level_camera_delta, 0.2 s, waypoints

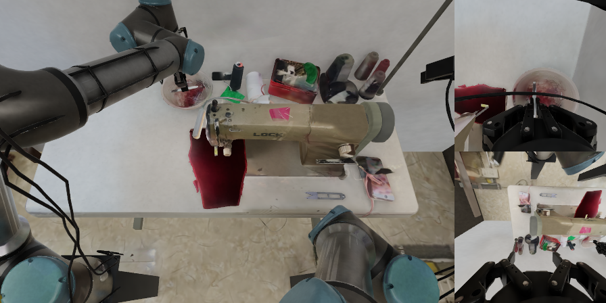R 440 446 375, -3 89 45, -100 -2 -1, 88. L -134 770 603, 14 98 -14, -15 16 98, 7. Camera 853, 1 90 43, 100 -1 0

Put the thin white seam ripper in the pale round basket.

L501514500500500500493
